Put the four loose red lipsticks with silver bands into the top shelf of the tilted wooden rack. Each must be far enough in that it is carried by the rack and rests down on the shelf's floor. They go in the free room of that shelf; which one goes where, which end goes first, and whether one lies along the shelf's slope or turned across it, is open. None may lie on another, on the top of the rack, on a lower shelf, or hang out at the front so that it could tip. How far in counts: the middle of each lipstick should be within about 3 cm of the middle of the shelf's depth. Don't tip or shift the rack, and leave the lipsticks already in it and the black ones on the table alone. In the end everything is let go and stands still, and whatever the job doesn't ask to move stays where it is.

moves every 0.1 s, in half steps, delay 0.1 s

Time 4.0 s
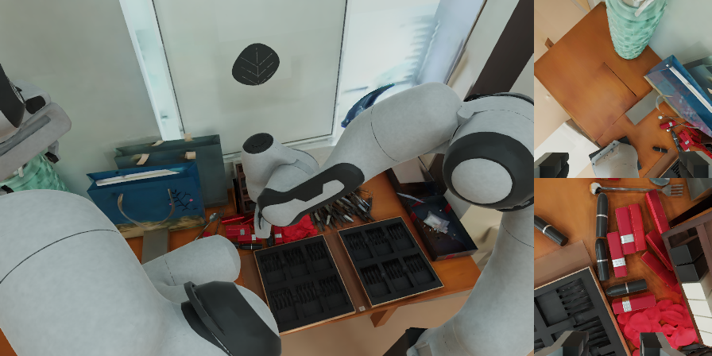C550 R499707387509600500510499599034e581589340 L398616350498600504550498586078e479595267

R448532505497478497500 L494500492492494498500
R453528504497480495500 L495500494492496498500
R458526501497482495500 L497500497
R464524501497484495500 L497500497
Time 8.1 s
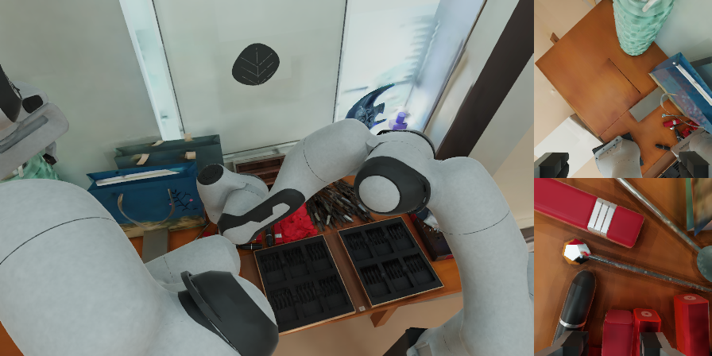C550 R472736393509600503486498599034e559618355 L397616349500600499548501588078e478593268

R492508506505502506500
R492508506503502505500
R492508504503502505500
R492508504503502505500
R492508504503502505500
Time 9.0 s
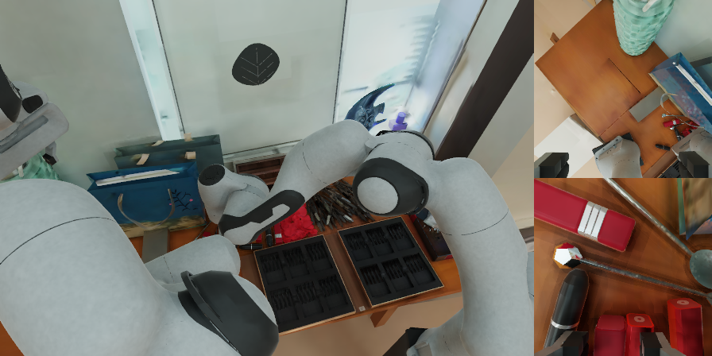C550 R471736394507600504486497599034e559619355 L397616349500600499548501588078e478593268

R501504496
R501504496
R501504496
R501504496
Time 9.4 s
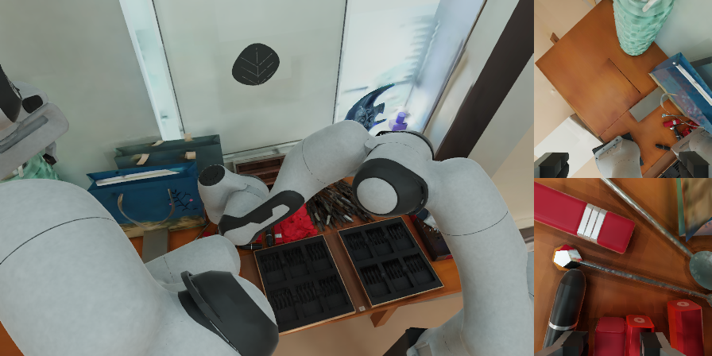C550 R471736394507600505487496599034e559619355 L397616349500600499548501588078e478593268

R501504496500500500495
R501504496500500500495
R501504496498500499491
R504504495498500499491
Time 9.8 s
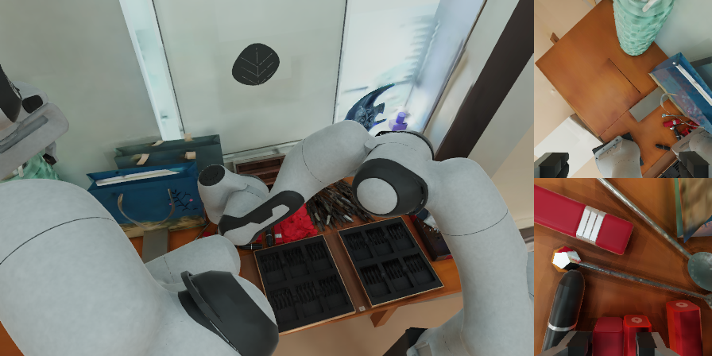C550 R471736394507600505487496599028e559619355 L397616349500600499548501588078e478593268

R504504495498500499491
R505504497498500499491
R505504497498500499495
R505504497498500499495
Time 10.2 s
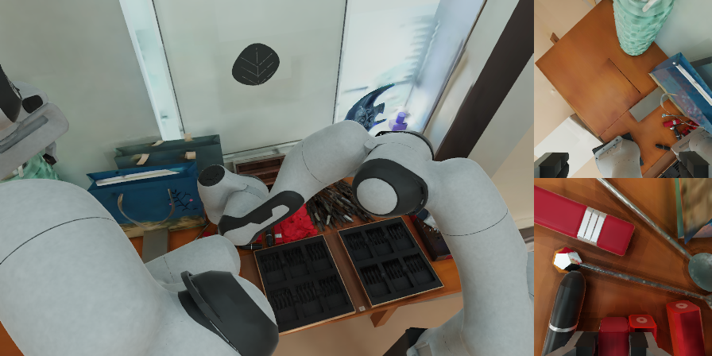C550 R470736394507600505487496599020e559619355 L397616349500600499548501588078e478593268

R504498499498500499495
R503492499498500499506
R502486501
R501478503
R508450488
R515422473
R535392442499498502500
R558368416
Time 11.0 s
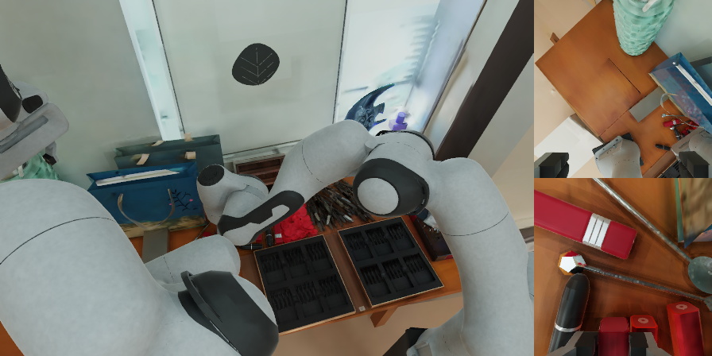C550 R470733392506600505486496599020e560615353 L397616349500600499548501588078e478593268

R560386429
R562392457506492514500
R557404484510486528500
R555414507513480540500
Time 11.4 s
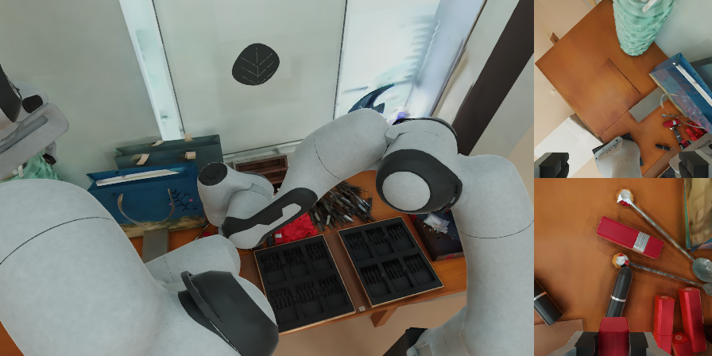C550 R472720384499600507484493598020e566604349 L397616349500600499548501588078e478593268

R553420517517476541500
R550422522520472542500
R545426518520470542500
R541426517520470542500
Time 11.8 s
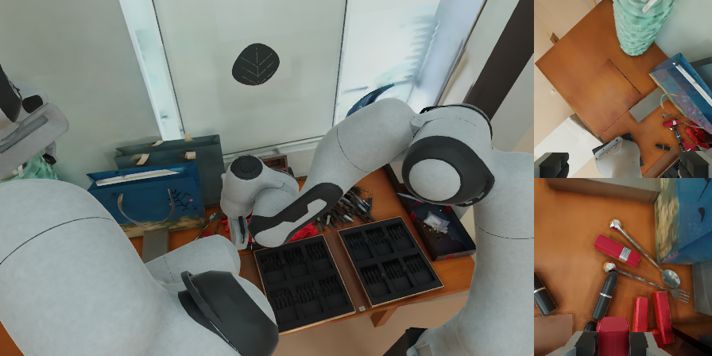C550 R475712388474596514478480596020e574597348 L397616349500600499548501588078e478593268

R537428516523470541500
R536430518523470541500
R534430517523470541500
R533432517523470541500
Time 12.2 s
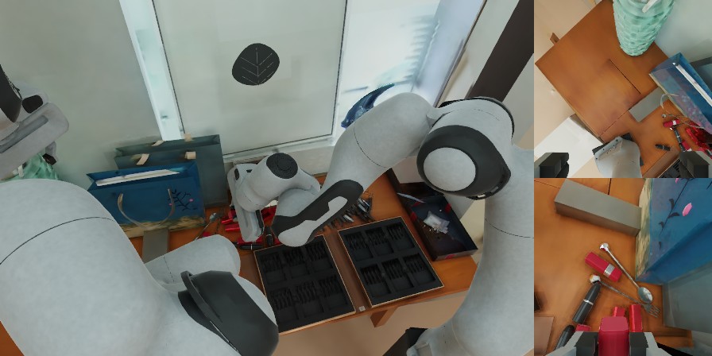C550 R476705391453587517473468591020e580595349 L397616349500600499548501588078e478593268

R532434518525470541500
R528436519525470541500
R523442520525470541500
R519444521522470543500
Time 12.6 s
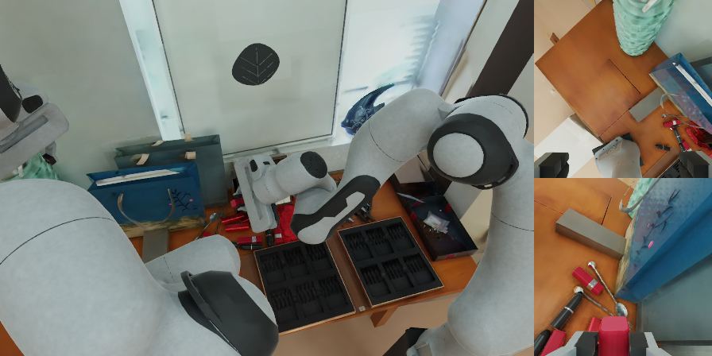C550 R479696395432571518472452583020e586595354 L397616349500600499548501588078e478593268

R516446522522470545500
R514446523524472545500
R509444530525472548500
R506440533525472548500e594588595
